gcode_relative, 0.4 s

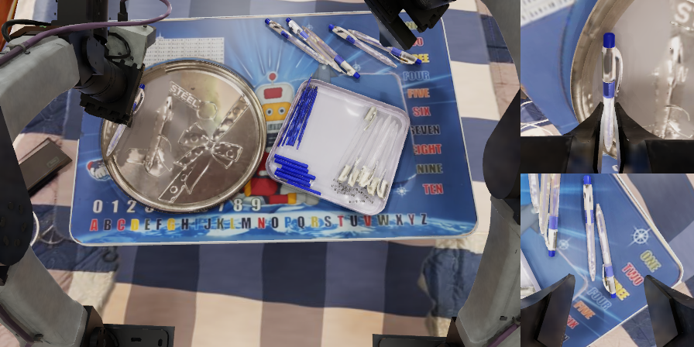R 520 -187 83, 34 40 -85, 81 -59 5, 73. L 368 257 18, 25 -7 -97, -30 -95 -1, 10. Camera 53 8 733, 30 3 -95, 4 -100 -2

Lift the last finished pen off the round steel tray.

T1 G91 G1 X-21.4 Y28.7 Z11.6 A8.3 B6.1 C-7.4 S74.3
T2 G91 G1 X0.2 Y0.2 Z14.8 A0.0 B0.0 C0.0 S0.0
